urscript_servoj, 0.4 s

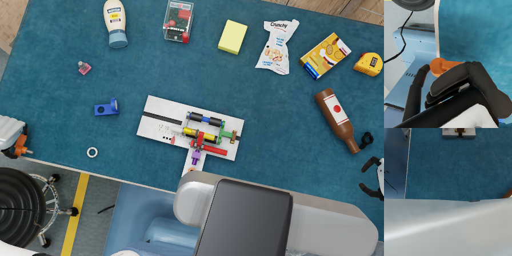R joints 3 -39 25 -105 -86 39 20, 335 -420 191, 4 57 -82, 100 -6 1, 27, tips -31 80 134, -35 122 134, -30 80 72, -46 83 67, -64 89 60. L joints -19 -59 12 -73 88 47 -11, 247 547 44, -23 -30 -92, 97 1 -25, 66, tips 36 61 138, 39 141 136, 32 81 71, 49 85 65, 65 90 57. Camera 194 1 1125, 19 4 -98, 20 -98 0
servoj([0.0595, -0.6885, 0.4431, -1.8326, -1.4953, 0.6733, 0.3487]) # right
rq_move(183) # right
set_thumb([-0.031, 0.080, 0.134]) # right
set_index([-0.035, 0.122, 0.134]) # right
set_middle([-0.030, 0.080, 0.072]) # right
set_ring([-0.046, 0.083, 0.067]) # right
set_little([-0.064, 0.089, 0.060]) # right
servoj([-0.3383, -1.0324, 0.2049, -1.2673, 1.5272, 0.8168, -0.1992]) # left
rq_move(81) # left
set_thumb([0.036, 0.061, 0.138]) # left
set_index([0.039, 0.141, 0.136]) # left
set_middle([0.032, 0.081, 0.071]) # left
set_ring([0.049, 0.085, 0.065]) # left
set_little([0.065, 0.090, 0.057]) # left

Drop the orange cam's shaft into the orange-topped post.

rq_move(175) # right
set_thumb([-0.031, 0.081, 0.134]) # right
servoj([-0.2841, -0.8347, 0.1702, -1.6761, 1.5044, 1.0065, 0.2231]) # left
rq_move(200) # left
set_index([0.039, 0.140, 0.136]) # left
